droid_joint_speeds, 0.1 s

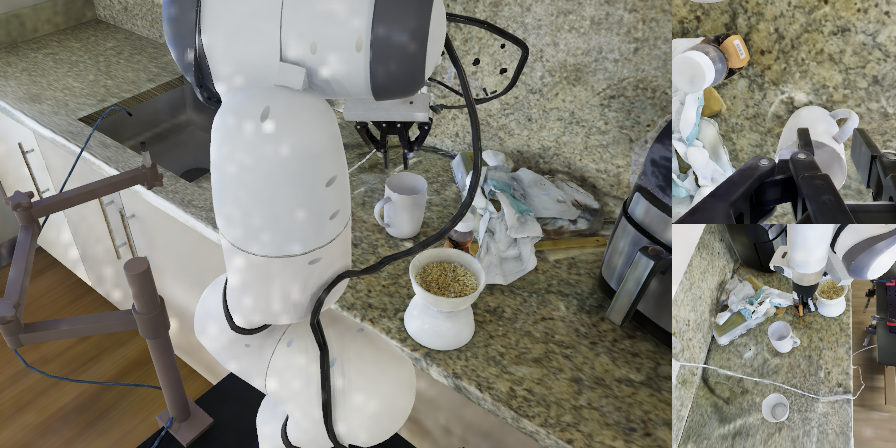R joints 6 -3 21 -128 -8 129 4, 484 222 239, 10 -8 -99, -45 89 -12, 31. Camera -265 -279 816, 59 51 -63, 65 -76 0

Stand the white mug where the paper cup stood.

[0.04, 0.49, 0.01, 0.49, -0.05, -0.06, 0.26, 0.66]
